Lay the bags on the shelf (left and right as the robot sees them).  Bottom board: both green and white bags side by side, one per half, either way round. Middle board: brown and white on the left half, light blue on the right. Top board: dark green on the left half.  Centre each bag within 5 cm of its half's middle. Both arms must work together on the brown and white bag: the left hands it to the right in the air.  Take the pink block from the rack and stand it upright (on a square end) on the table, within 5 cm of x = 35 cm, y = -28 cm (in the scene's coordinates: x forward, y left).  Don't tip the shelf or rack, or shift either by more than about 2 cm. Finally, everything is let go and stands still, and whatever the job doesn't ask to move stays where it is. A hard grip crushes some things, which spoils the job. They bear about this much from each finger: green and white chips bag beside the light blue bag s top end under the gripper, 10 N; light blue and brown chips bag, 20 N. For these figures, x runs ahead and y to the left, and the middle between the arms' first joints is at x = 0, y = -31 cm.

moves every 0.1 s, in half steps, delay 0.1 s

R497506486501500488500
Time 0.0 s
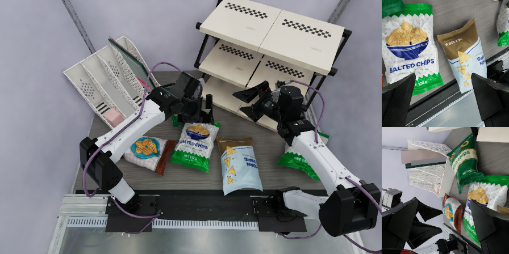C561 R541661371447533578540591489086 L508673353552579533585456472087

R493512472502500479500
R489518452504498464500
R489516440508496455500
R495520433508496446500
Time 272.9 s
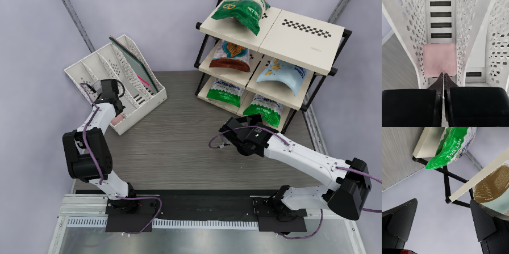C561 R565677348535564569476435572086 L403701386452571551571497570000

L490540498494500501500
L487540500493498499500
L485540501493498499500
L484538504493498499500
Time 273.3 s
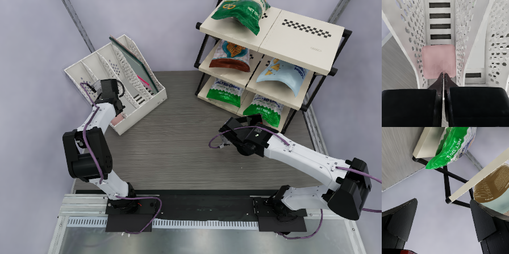C561 R565677348535564569476435572086 L403702386452571551571497570000

L487532505
L491526505
L491524505
L491524505
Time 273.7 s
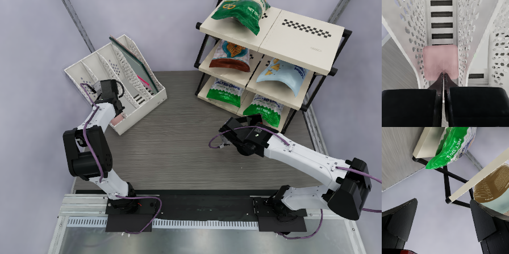C561 R565677348535564569476435572086 L402703386452572551571498570000

L491524505
L491524505
L491524505
L493522504
L495520498
L497520495
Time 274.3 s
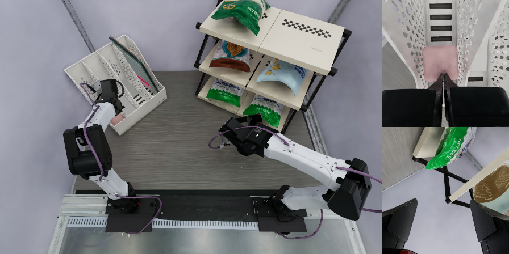C561 R565677348535564569476435572086 L401703388452571551571497570000

L500518491495500498500
L501520488493500499500
L501520488493500499500
L503520487493500499500
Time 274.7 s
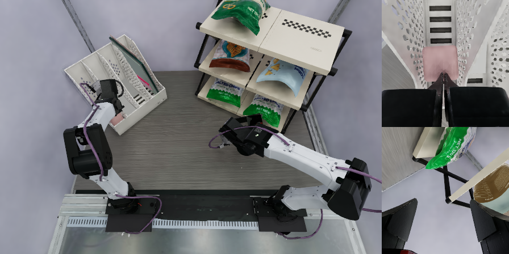C561 R565677348535564569476435572086 L401703389451570552571497570000

L503520487493500499500
L502520486492500497500
L502520486492500497500
L501518488492500497500
L499520489493500499500
L497518490493500499500
L497520490493500499500
L497520490492500497500
L499520489492500497500
L499510489492500497500
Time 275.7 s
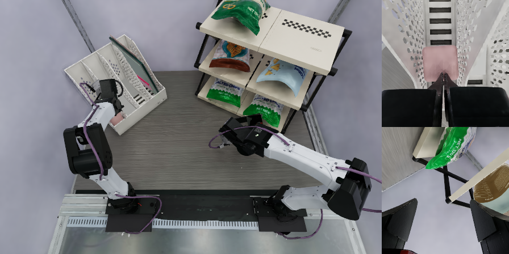C561 R565677348535564569476435572086 L400703389451570552571497570000

L500502487492500497500
L500490487492500497500
L500480487492500497500
L501470488493500499500
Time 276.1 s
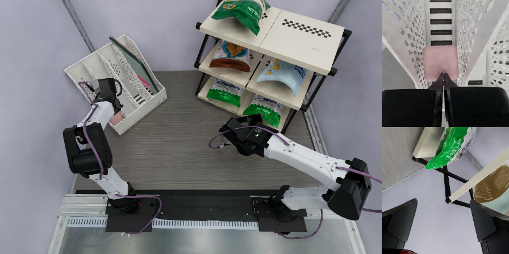C561 R565677348535564569476435572086 L399702389452571551571497571000

L503462492
L503466492
L503472489
L503480487
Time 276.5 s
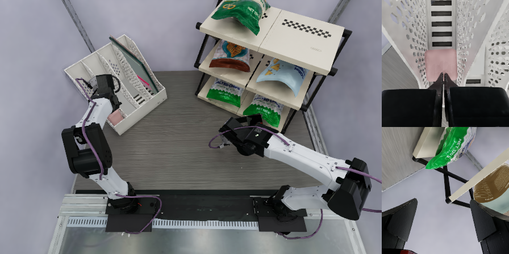C561 R565677348535564569476435572086 L399698389452572550571498571000

L503484489
L503484492
L503484492
L504484494
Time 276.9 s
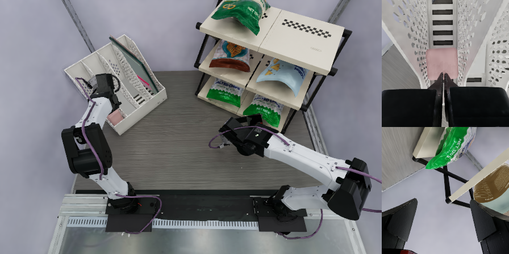C561 R565677348535564569476435572086 L399698389452572549571499571000

L504486494
L504486494
L504486494
L502484495
L502486495
L502484495
L503484496
L503484496
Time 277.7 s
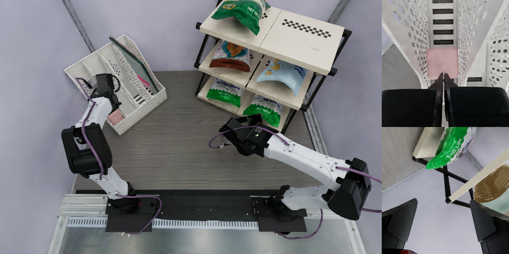C561 R565677348535564569476435572086 L399699388452573549571499571000

L503484496
L503484496
L501484497
L501484497
L502484499
L502484499
L495480507
